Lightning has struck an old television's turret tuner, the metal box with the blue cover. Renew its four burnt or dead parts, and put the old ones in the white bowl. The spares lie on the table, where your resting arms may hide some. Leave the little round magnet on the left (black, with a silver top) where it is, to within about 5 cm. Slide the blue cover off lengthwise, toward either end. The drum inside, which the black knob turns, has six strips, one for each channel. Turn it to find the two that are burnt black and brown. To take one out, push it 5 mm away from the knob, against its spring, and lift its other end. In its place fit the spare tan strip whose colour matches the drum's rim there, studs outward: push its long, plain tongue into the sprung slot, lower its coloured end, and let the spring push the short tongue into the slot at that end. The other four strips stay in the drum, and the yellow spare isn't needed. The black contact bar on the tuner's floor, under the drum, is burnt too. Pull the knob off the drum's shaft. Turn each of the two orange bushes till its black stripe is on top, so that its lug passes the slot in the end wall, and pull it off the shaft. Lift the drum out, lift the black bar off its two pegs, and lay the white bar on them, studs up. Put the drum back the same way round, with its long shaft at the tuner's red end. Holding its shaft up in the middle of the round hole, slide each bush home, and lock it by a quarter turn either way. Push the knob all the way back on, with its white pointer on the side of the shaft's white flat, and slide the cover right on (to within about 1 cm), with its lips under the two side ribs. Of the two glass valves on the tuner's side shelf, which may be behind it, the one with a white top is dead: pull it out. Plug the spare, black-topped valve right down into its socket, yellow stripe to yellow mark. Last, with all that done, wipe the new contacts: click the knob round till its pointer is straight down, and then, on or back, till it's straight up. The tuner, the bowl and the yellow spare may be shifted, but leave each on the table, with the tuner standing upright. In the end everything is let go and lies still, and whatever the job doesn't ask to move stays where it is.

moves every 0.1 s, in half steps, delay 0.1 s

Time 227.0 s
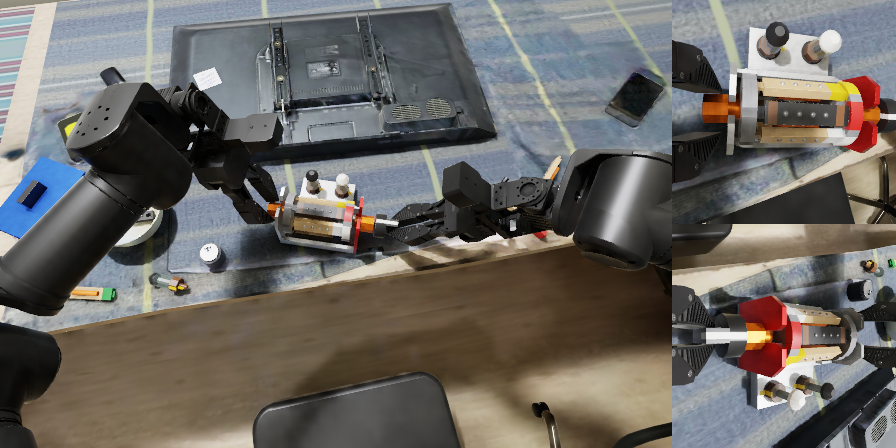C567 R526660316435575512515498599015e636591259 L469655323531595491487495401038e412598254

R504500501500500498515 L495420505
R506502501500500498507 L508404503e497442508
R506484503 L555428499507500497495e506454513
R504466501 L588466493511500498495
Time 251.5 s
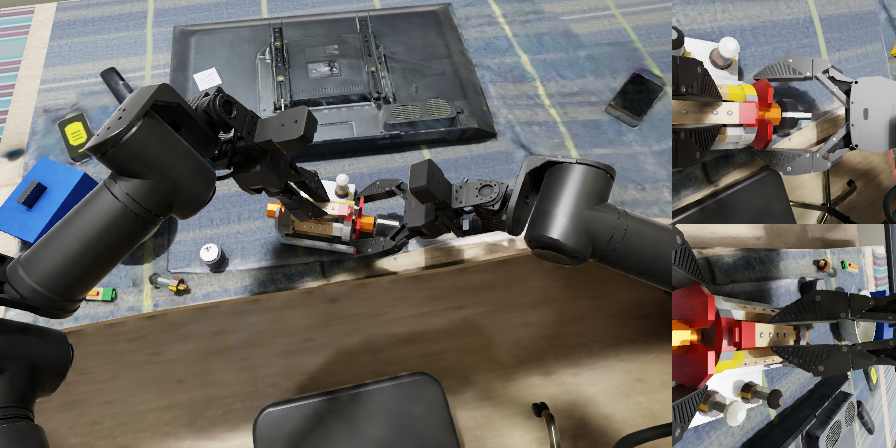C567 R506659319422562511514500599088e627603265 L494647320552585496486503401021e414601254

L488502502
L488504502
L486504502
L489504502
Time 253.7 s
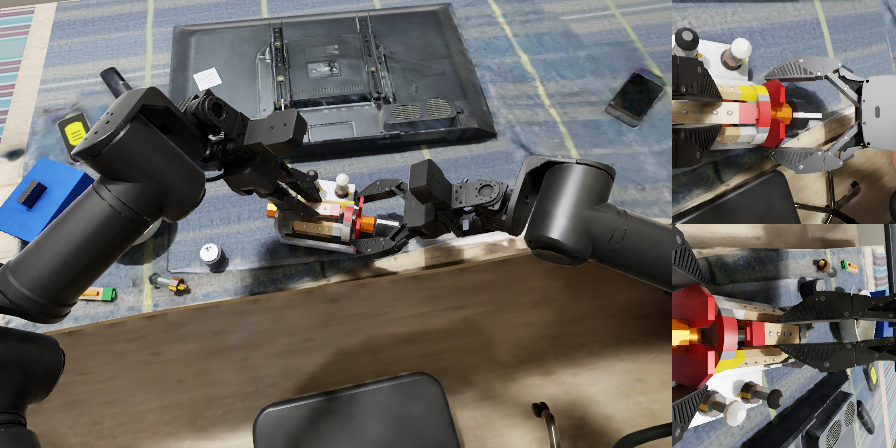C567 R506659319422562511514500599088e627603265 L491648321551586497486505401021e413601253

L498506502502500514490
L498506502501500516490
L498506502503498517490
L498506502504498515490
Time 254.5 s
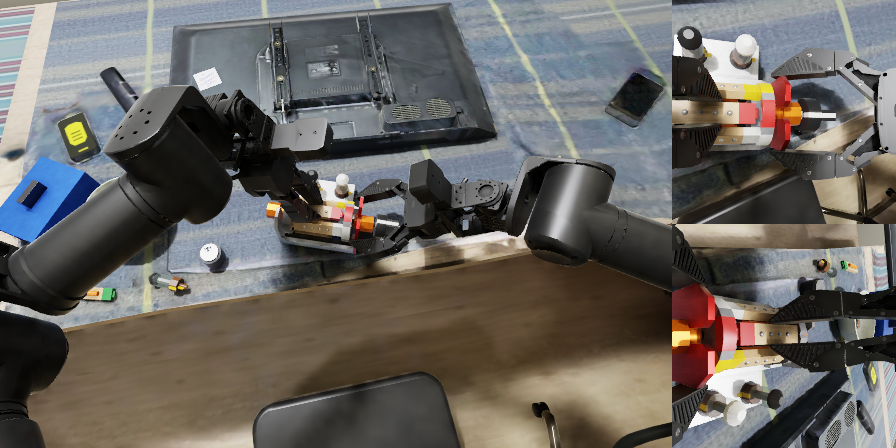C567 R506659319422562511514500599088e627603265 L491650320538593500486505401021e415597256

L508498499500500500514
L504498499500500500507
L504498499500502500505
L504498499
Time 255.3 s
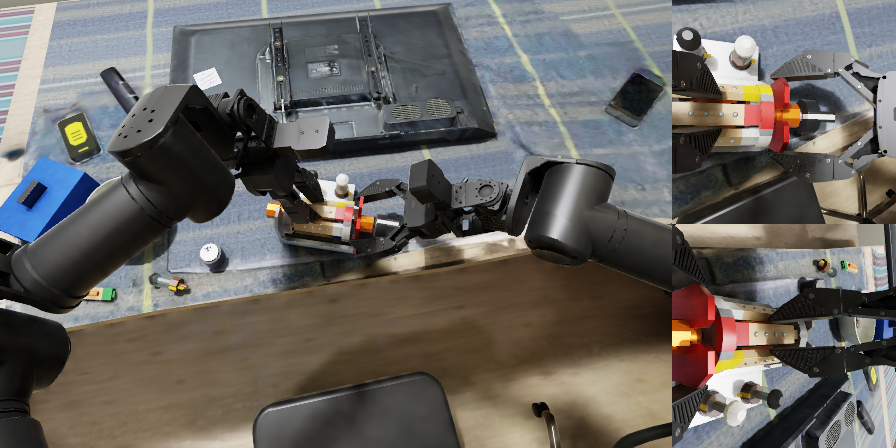C567 R506659319422562511514500599088e627603265 L491650321537593500487505401027e416597256

L507482497
L507480497
L509468497
L509458497
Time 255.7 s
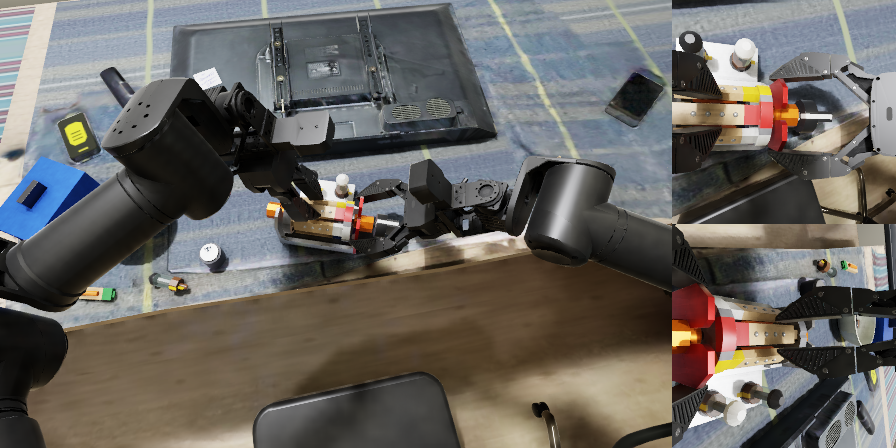C567 R506659319422562511514500599088e627603265 L491647321537593499487505401027e416596257

L509470497
L507488497
L507498495
L507498497
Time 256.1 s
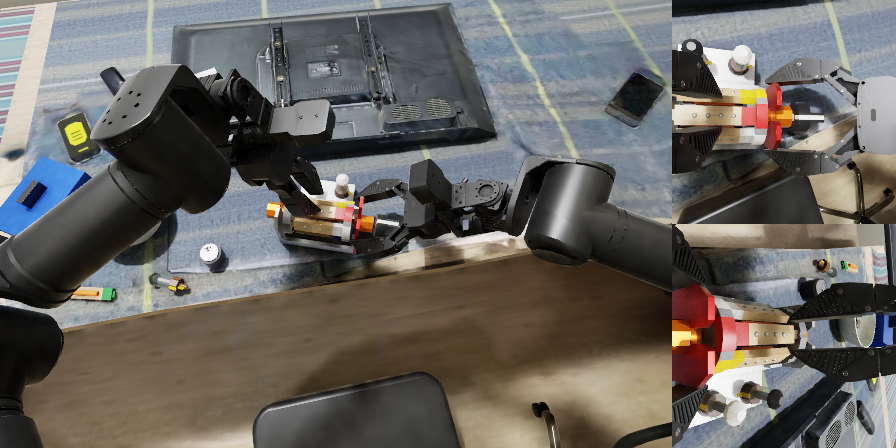C567 R506659319422562511514500599088e627603265 L492642321537593500487505401027e416594257

L507498497
L505498497
L505498497
L505498497
L504498499
L504498499
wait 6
R500500500500500500514
R500500500500500500513
R500500500500500500511
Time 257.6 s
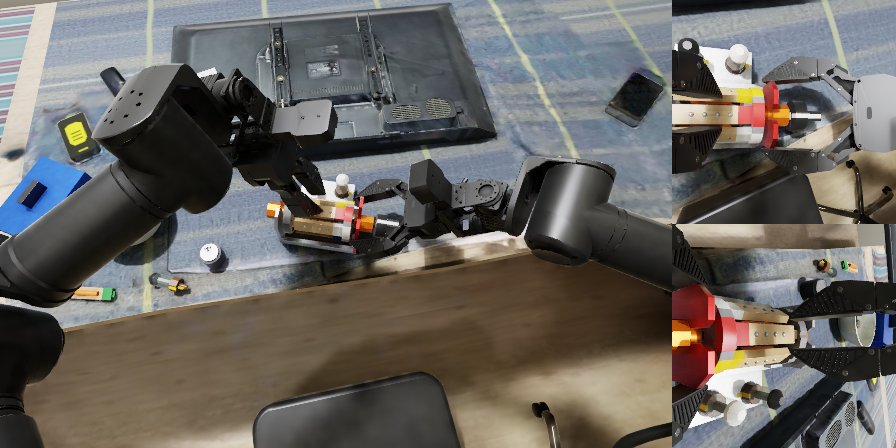C567 R506659319422562511514500599091e627603265 L492642320537593499486505401027e416594257

R500498500502500500506
hold
hold
hold
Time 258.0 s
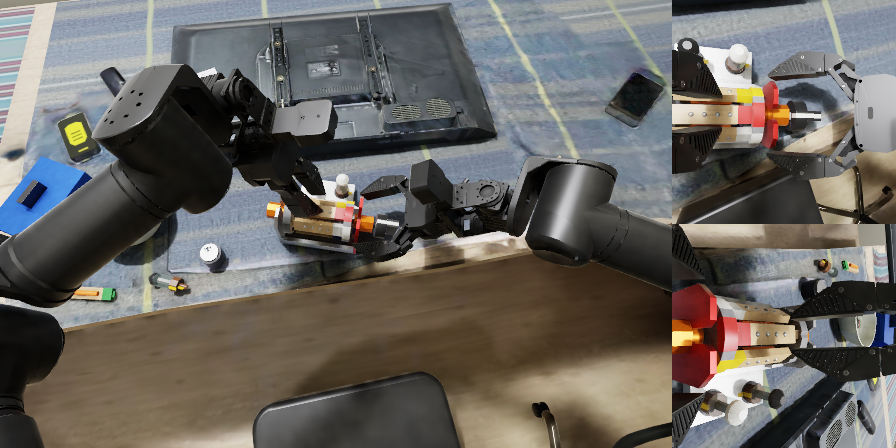C567 R506659319422562511514500599100e628603264 L492642320537593499486505401027e415594257

hold
R514486498 L463492506496500487514
R533472495 L425484512490500474514
R541464497 L395492523488496465510
R539462496 L397502523489498460500
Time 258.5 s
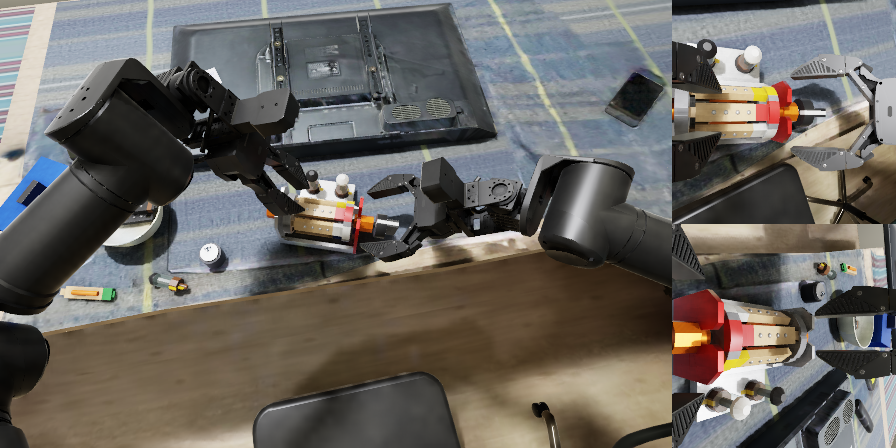C567 R512655318422562511514500599100e631599262 L481639322552585493484502401040e411597253

R525460498496500499500 L412530520490496466500
R512460500494500499500 L433550515490494474500
R513470504474496498489 L454554508491498480500
R521486506454494496489 L462550508492498485500
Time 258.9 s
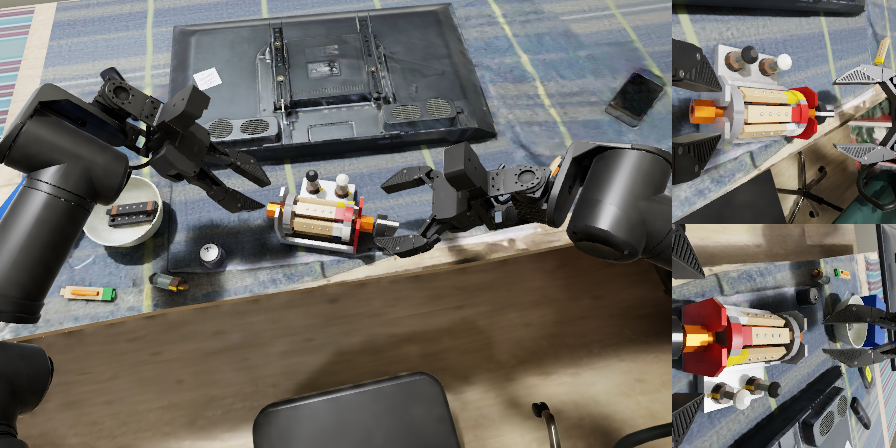C567 R515649317423564506513507599099e633595261 L467645324567573489485499401040e410602250

R523488520446496497480 L475534506496498489500
R522490516442494496484 L483522503497498493500
R522494516442496494479e431516561 L493508503
R524496516442496494485e423510562 L498504502
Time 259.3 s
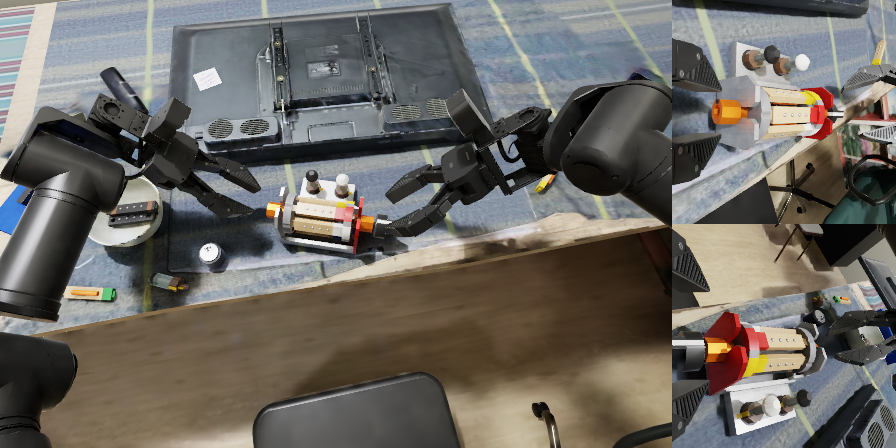C567 R521648317426562475509546588079e624596271 L463652325572568487485497401040e413605251

R518496515444496497479 Le496486501
R520504515446496495485 Le494484501
R511532510466498496490 L494504499
R503558509487500496500
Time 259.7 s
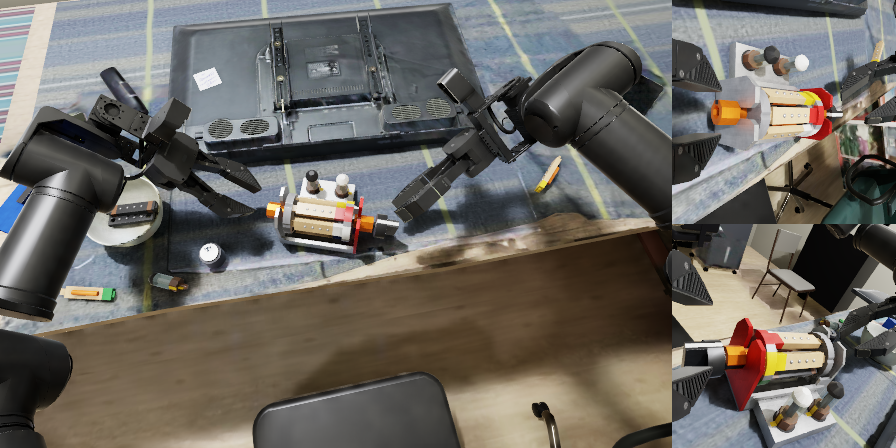C567 R526649319429549450507576565058e609597282 L463652325573567487485497401040e413604252

R502540500
R500516498
R500500500
R498500498
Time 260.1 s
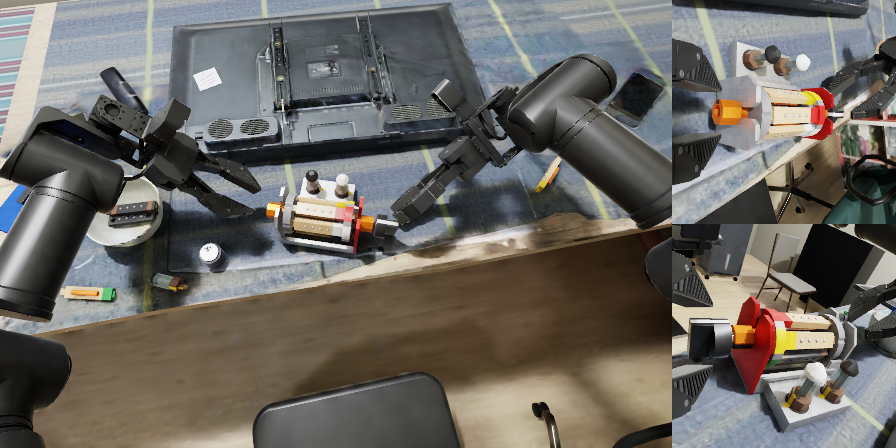C567 R526655320430548448508579561056e606598283 L463652325572568487485497401040e412604251

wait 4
L510510500
L519520497
R491506494 L526528492502500500500
R480514488 L528528492
R474514484 L524528492502502500500
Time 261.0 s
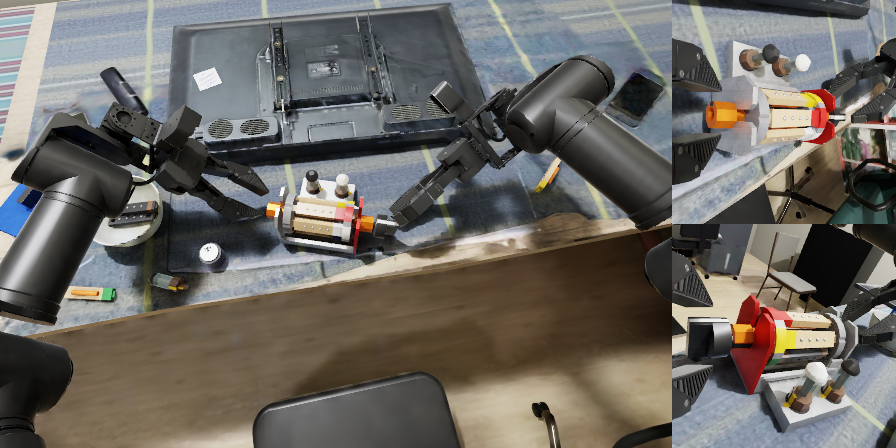C567 R525656319430548448509578561056e605599283 L467655325573568489486499401040e412606251

R475514482498498498500 L523528494
R476514484 L517518495500502498460
R474512484 L507506497500502498460
R486506489500498500460 L500502498500500500469
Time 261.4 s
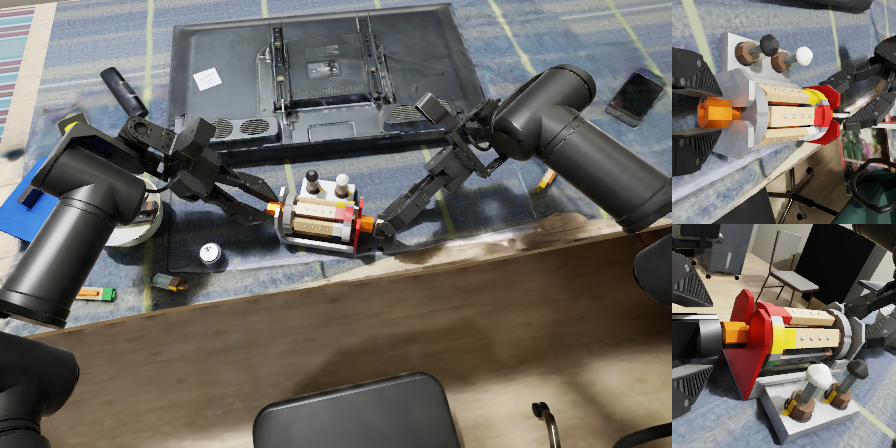C567 R520659316431549447509579561056e604601283 L470659324573568489485500401030e413608250

R495500495500498500460 L500500500500500500471
R498500500500500500460 L500500500500500500471
R498500500500500500460 L500502500500500500471
R498498500500500500460
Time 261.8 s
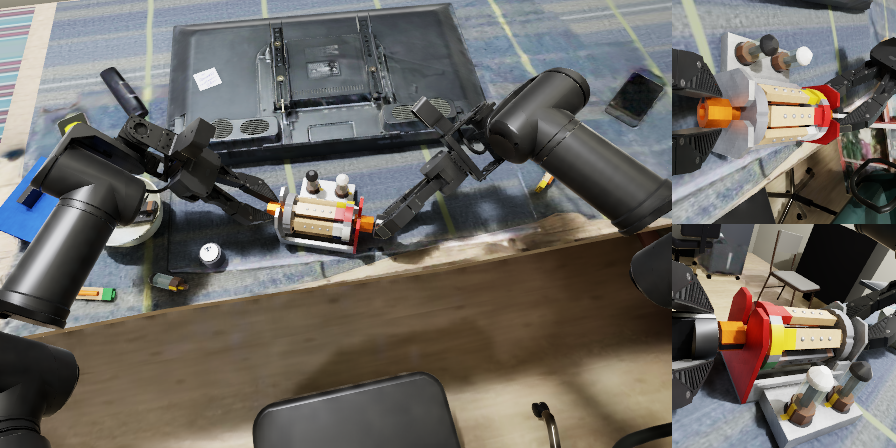C567 R519660315431549447509579561044e604602283 L470659324573567489485500401029e413608250

R498498500500500500460
R496500501514500498490
R491502503527500496490
R493502503535498498490
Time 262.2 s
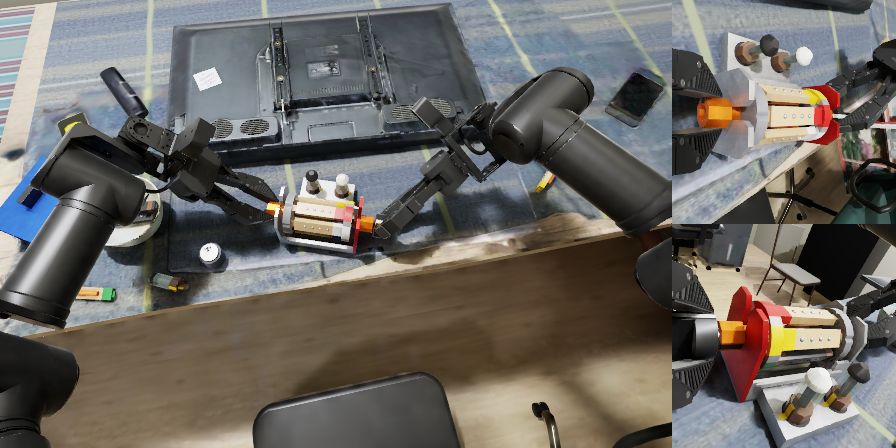C567 R519660315431553451511575566045e606601282 L470659324573567489485500401029e413608250

R495502503539498496490
R495502503541498495490 L502500498e496490501
R495502503543498495490 L502500498e496490501
R495502503545498495490e538514466 L502502498
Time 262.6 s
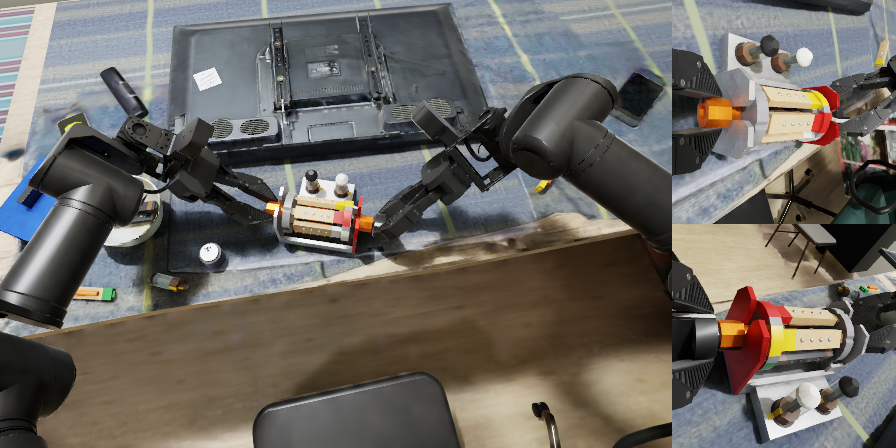C567 R519660316434568467513553584045e614602277 L470659324573567489486500401029e412607250

R498502502547498496490e537514464 L504500499
R498502502549498496490 L505500497
R497502504550498494490 L505500497
R497502504550498494490 L505500497
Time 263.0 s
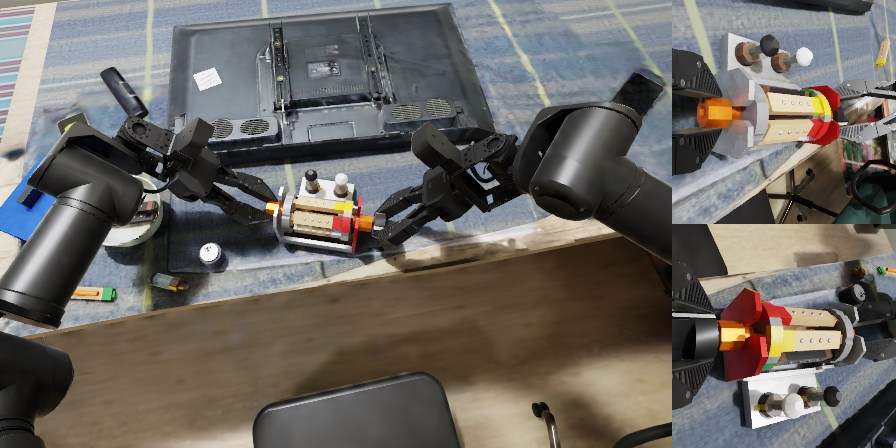C567 R519661317438578493514520597045e623603270 L470659325573568490486500401029e412606250

R497500504550498494490 L504502499
R498500502552500493490 L504502499
R498500502552500493490 L505500497
R498500500550498494490 L505500497
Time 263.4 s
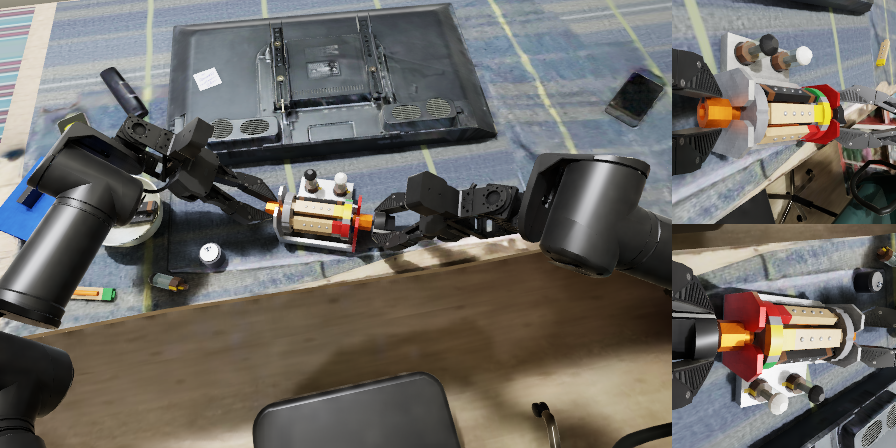C567 R519661319442578523514482597045e629602264 L469659325573568490486500401029e412606250

R498500500550498494490e515518470 L505500497
R496500497548498494490e509524473 L505500497
R497500493546498493490 L505500497
R497500495546498493490 L505500497
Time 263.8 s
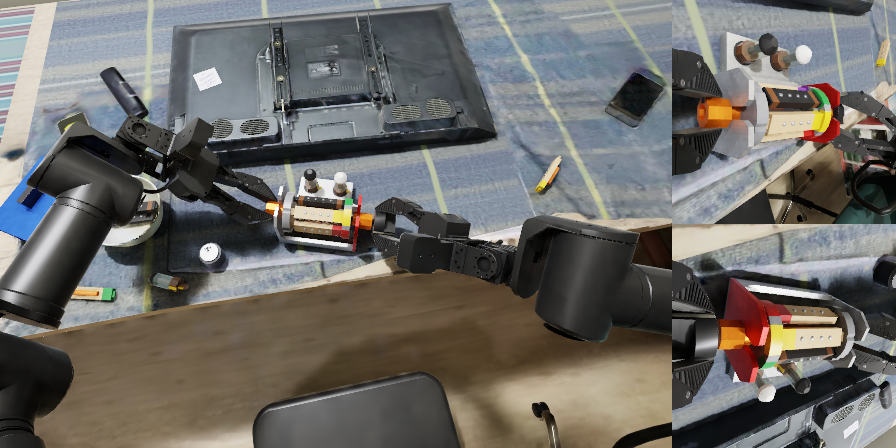C567 R519660320446567551512446584045e631605258 L469659325573568490486500401029e412606250

R497500493546498493490 L505500497
R495502493541498495490 L504500499
R495502493539496494490
R495502493537498494490 Le497490504
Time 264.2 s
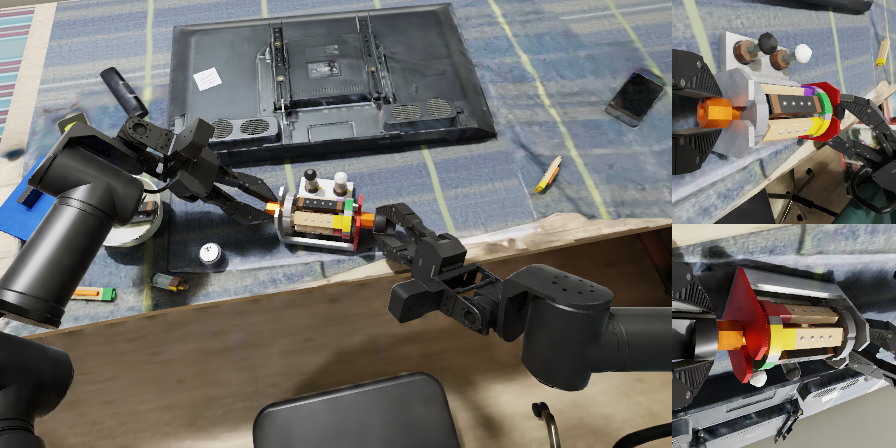C567 R520659321449549571508421560045e631610256 L470659324573568489486500401029e412606250

R495504493535498496490e488534488 Le498490502
R493502495533498495490
R493502493531498497490
R493502495516498499514
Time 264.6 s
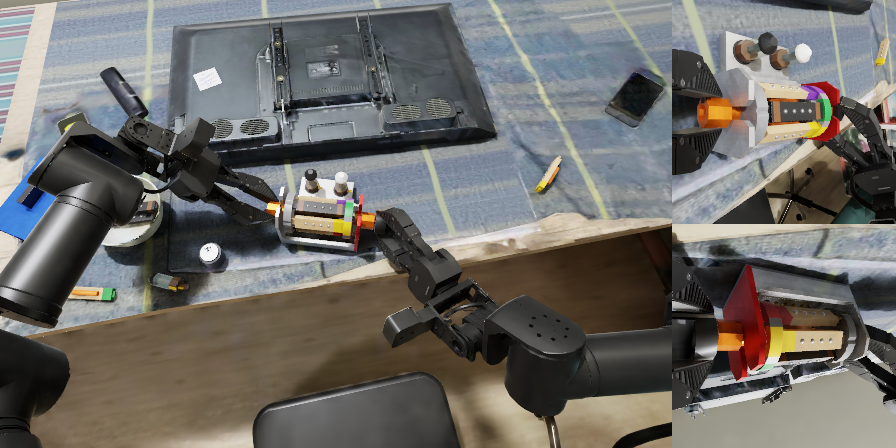C567 R520659321450530581505407537045e629615254 L470659324573567489486500401029e412605251

R493504495502498500512
R492500497500498500510
hold
hold
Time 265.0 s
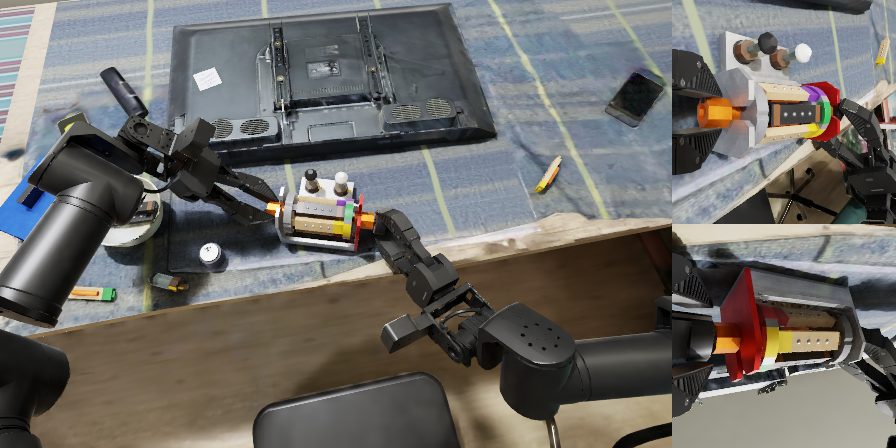C567 R519659320450527582504406533054e628616253 L470659324573568489485500401029e412605251

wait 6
R514494480 L500500498500500500514
R525486458 L500500498500500500510
R529486450494500501500 L500500500500500500508
R526486454491498503500 L495500503
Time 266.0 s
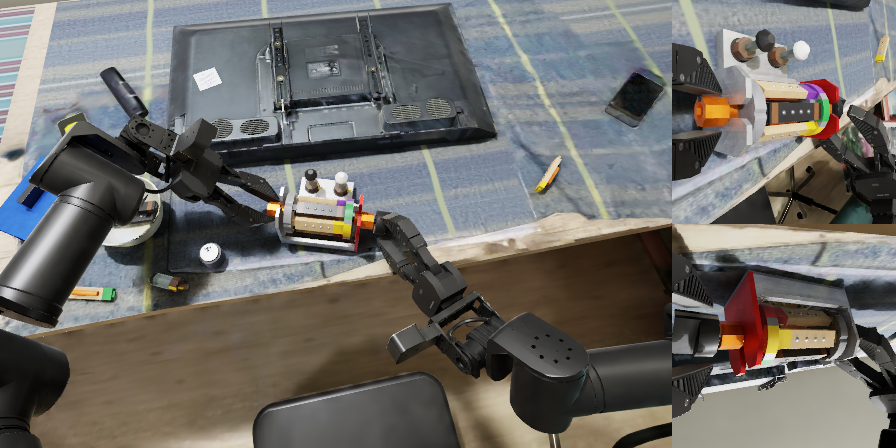C567 R522657316449527582504406533055e631613252 L471659324573568488485500401036e412605251

R512478478474496508523 L479486505
R499472496457494513523 L462470508
R487448518456494519540 L457458513
R485450526452494518529 L462456512502496502500
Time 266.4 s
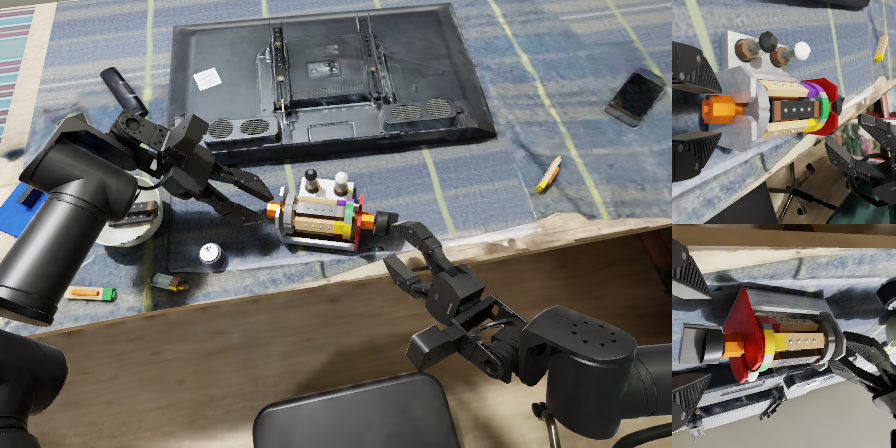C567 R523655310444543571508418557076e637604249 L467656324573567487484499401037e411603251

R484456532452494518519 L489448506504496511496
R485464538454496519507 L516440503505496517500
R485478538455496517500e496496512 L541438497507500521492
R484488536453496516500e487516516 L548442494506498525493
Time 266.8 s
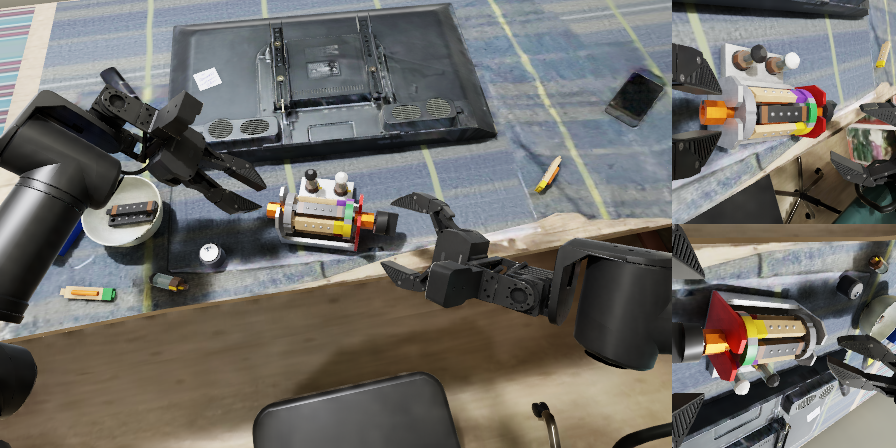C567 R519651313434559546513448585100e639594251 L467646325567574490486499401034e408597250

R483500528452496518500 L571462490508498534495
R483504528455496517500 L591484487511498540500
R488508524459496513500 L601508480509500540500
R488506522465498512500 L592522483508500536500
